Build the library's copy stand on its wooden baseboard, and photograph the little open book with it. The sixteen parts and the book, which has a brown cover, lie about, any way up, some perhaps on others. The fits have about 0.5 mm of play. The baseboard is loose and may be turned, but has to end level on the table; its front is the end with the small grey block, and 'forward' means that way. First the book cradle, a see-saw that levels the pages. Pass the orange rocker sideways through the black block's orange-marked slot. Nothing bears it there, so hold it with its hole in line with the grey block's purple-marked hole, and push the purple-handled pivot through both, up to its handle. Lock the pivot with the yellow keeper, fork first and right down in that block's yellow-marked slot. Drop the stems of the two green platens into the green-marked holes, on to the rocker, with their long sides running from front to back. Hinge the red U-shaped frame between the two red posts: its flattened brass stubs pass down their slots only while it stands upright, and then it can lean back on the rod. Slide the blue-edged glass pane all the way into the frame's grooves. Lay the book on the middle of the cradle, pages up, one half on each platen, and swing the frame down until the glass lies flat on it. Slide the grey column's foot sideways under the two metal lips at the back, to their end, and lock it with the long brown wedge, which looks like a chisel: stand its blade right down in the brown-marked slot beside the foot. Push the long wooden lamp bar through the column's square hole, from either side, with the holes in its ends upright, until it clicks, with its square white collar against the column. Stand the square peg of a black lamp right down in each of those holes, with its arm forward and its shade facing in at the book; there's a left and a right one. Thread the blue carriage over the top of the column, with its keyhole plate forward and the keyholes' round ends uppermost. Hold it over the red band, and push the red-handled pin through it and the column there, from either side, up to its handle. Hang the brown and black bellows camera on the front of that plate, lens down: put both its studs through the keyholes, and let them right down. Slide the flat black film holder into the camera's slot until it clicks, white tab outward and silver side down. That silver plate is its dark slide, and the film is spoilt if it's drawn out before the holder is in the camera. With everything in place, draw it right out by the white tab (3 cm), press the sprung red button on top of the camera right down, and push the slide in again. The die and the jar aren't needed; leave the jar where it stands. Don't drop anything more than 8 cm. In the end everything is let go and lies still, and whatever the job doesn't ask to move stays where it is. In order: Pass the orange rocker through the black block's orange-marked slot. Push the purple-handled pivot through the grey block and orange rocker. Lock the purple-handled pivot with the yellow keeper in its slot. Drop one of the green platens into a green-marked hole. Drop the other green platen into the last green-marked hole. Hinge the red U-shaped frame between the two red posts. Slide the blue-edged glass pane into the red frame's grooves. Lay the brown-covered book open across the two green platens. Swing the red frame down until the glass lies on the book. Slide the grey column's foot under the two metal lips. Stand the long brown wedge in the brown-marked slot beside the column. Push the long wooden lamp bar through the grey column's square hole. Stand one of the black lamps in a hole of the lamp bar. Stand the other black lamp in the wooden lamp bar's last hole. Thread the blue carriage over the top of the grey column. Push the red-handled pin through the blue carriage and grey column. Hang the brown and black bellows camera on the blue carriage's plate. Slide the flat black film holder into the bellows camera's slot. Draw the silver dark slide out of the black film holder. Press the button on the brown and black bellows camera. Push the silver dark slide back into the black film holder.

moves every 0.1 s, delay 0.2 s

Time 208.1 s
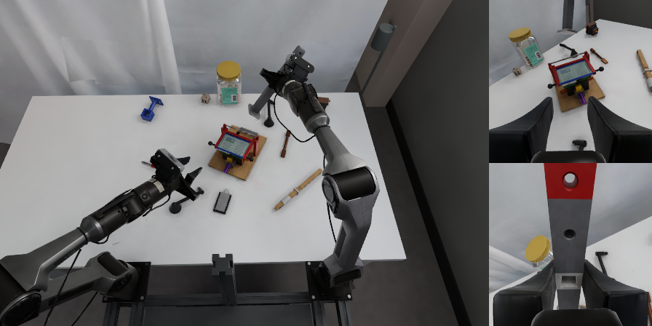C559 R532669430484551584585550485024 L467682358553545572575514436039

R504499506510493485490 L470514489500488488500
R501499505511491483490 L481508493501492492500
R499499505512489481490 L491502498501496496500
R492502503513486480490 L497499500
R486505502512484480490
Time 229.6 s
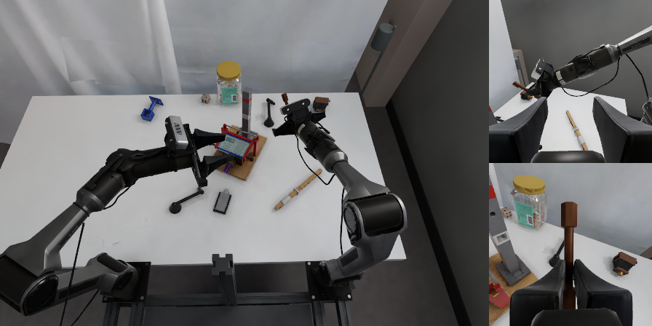C559 R539682408478547585592482534009 L494642348594515531532499405052

R470463468512479503491
R470465465512479502491
R471466462511479502491
R474471461510480502491
R476476460508481502491
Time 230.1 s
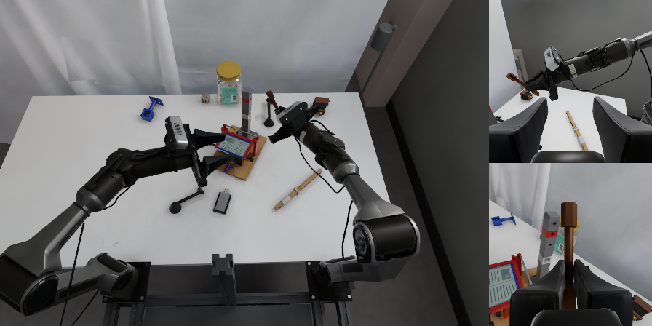C559 R527667397451530582579475556009 L494642348594515531532499405052

R482482467506485501491
R483485465505485501491
R483486462505485500491
R485488464504486500491
R485490461503485500491
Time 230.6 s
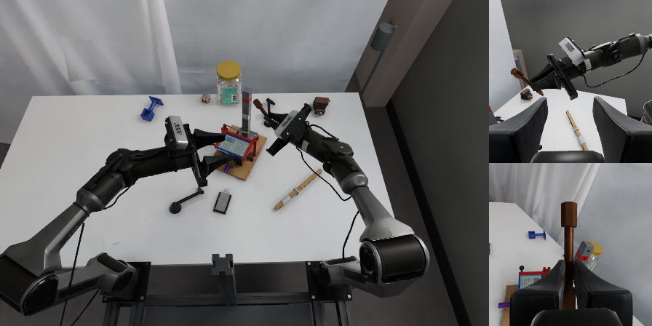C559 R518658383432522570563468571009 L494642348594515531532499405052

R486492459503485500491
R487494460502486500491
R488495458502485499491
R490497458501485498491
R491499460501486498491
